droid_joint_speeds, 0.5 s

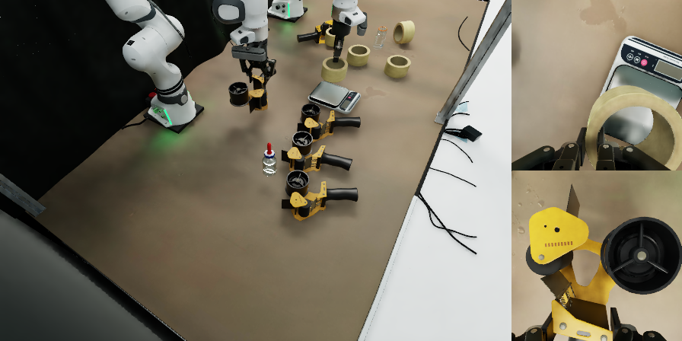R joints 4 -27 36 -161 17 135 99, 294 -327 165, 1 -7 -100, -97 -23 0, 59. L joints -37 44 -16 -74 13 116 -75, 496 -22 152, -1 -1 -100, 35 -94 1, 16. Camera 851 -1134 867, -37 48 -80, 84 54 -6

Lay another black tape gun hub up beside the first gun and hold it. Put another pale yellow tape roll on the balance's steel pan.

[0.18, 0.59, 0.24, 0.44, -0.45, 0.20, -0.67, 0.79, -0.09, 0.28, 0.04, 0.21, 0.03, 0.07, -0.04, 0.99]
